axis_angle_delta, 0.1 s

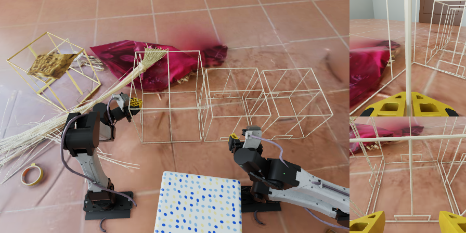R 191 -234 193, 92 0 -38, -1 -100 -2, 52. L 405 179 133, 52 -86 0, -85 -52 5, 3. Camera -138 42 948, 49 -2 -87, -4 -100 0

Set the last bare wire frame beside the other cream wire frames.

right position: -0.1 -0.1 -0.5; rotation: -0.79 0.50 -0.35 1.4; gripper: 5.3
left rotation: -0.21 0.82 -0.53 0.1; gripper: 0.0
